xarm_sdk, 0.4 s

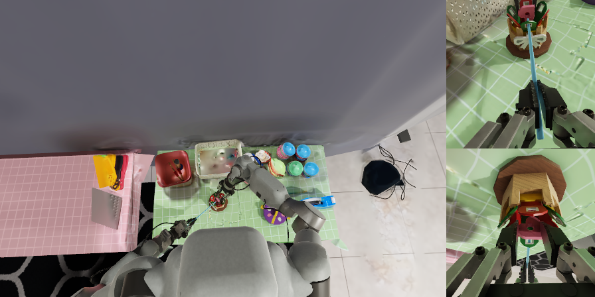R 333 25 74, -34 42 -84, -78 -62 0, 29. L 231 151 68, 49 -62 -62, -78 -62 0, 4. Camera 69 -4 1486, 36 0 -93, -4 -100 -1
right.set_servo_cartesian([333.5, 25.2, 74.4, 180.0, 32.8, -51.7])
right.set_gripper_position(242)
left.set_servo_cartesian([230.9, 150.9, 68.4, 179.9, -52.0, -51.4])
left.set_gripper_position(37)

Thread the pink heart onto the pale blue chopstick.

right.set_servo_cartesian([333.4, 25.2, 74.3, 180.0, 32.8, -51.7])
right.set_gripper_position(4)
left.set_servo_cartesian([238.7, 141.2, 69.4, 180.1, -52.2, -51.5])
left.set_gripper_position(0)
